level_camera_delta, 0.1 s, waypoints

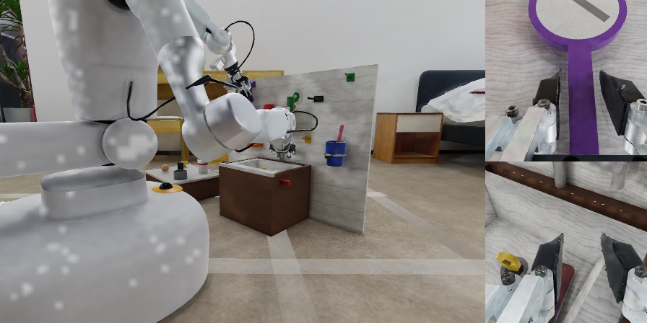R 166 177 1038, 21 49 85, 97 3 -26, 28. L 33 -58 1282, 46 77 45, -70 0 72, 30. Camera 448, 0 18 98, 100 0 0

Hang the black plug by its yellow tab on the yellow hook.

R453506506485510507510 L477463477500500499501
